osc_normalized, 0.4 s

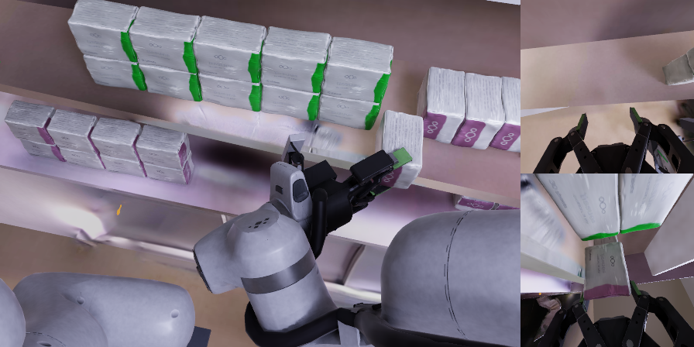R 309 -76 376, 68 -73 -6, 0 -9 100, 84. L 347 658 404, 48 0 -88, 2 -100 1, 88. Camera -120 53 1046, 49 10 -87, 21 -98 0

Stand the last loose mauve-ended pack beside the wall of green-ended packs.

[-0.144, -0.004, 0.001, 0.005, 0.000, 0.000, -0.99, 0.000, 0.000, 0.000, 0.000, 0.000, 0.000, -1.00]
